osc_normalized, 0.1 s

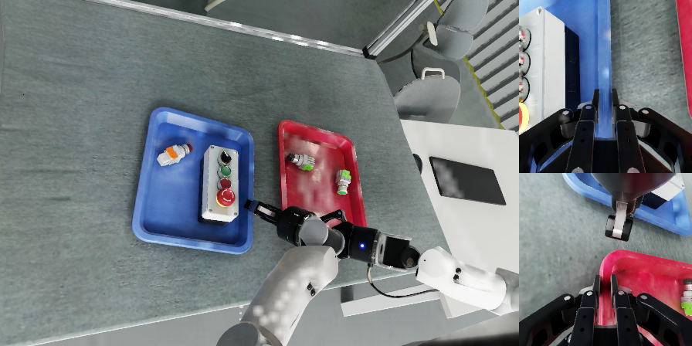R 326 -15 33, 44 53 -72, 89 -14 44, 16. L 391 111 31, 59 26 -76, -19 -88 -44, 17. Camera 127 503 748, 39 -47 -79, -17 -88 44

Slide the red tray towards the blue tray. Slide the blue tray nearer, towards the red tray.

[-0.001, 0.001, 0.003, 0.000, 0.000, 0.000, 1.00, 0.001, 0.005, -0.004, 0.000, 0.000, 0.000, 1.00]
